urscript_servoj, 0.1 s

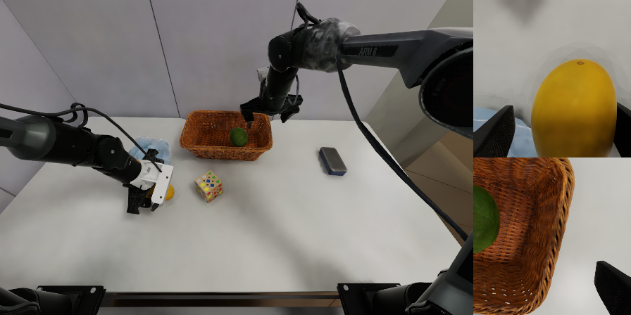R joints 26 116 -95 -11 58 19, 433 -110 152, 31 1 -95, 22 -97 6, 99. L joints -21 95 -36 -13 17 90, 275 197 33, 26 -12 -96, -96 11 -27, 77. Camera 0 -10 483, 66 -3 -75, -1 -100 2
servoj([0.4455, 2.0295, -1.6663, -0.1861, 1.0087, 0.3309]) # right
rq_move(2) # right
servoj([-0.3682, 1.6624, -0.6215, -0.2228, 0.3027, 1.5642]) # left
rq_move(59) # left

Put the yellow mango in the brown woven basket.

servoj([0.3682, 1.9488, -1.5462, -0.1516, 0.9798, 0.2738]) # right
rq_move(1) # right
servoj([-0.3657, 1.6613, -0.6052, -0.2346, 0.2974, 1.5767]) # left
rq_move(75) # left
